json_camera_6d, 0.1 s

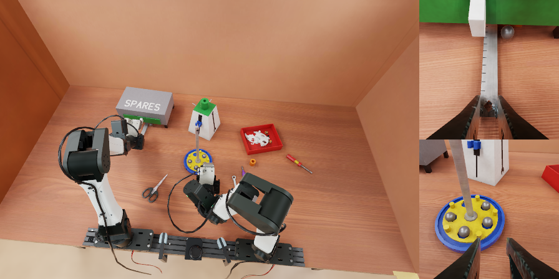R -14 136 932, 0 -53 85, 100 1 1, 27. L -330 -5 1072, 10 -16 98, 99 14 -7, 17. Camera 920, 2 -55 -83
{"right": {"position": [-0.014, 0.136, 0.932], "rotation": [0.012, -0.848, -0.529, 1.000, 0.008, 0.008], "gripper": 0.027}, "left": {"position": [-0.330, -0.005, 1.072], "rotation": [0.127, -0.976, -0.174, 0.987, 0.142, -0.073], "gripper": 0.017}}

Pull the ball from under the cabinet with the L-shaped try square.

{"right": {"position": [-0.014, 0.136, 0.932], "rotation": [0.012, -0.848, -0.530, 1.000, 0.009, 0.009], "gripper": 0.027}, "left": {"position": [-0.337, 0.007, 1.065], "rotation": [0.125, -0.977, -0.172, 0.989, 0.137, -0.063], "gripper": 0.003}}
